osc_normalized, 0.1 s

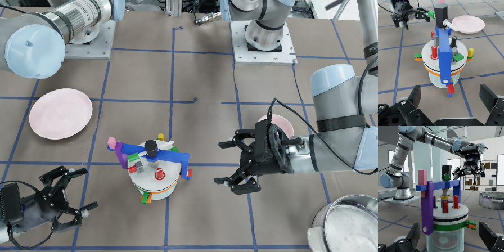R 671 -182 151, -43 90 0, 90 43 0, 88. L 627 117 199, -13 -79 -60, -99 17 0, 88. Camera 876 14 801, -50 5 -86, 1 100 5

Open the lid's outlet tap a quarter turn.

[0.003, -0.006, 0.000, 0.000, 0.000, 0.000, -1.00, 0.001, 0.002, 0.003, 0.000, 0.000, 0.000, -1.00]
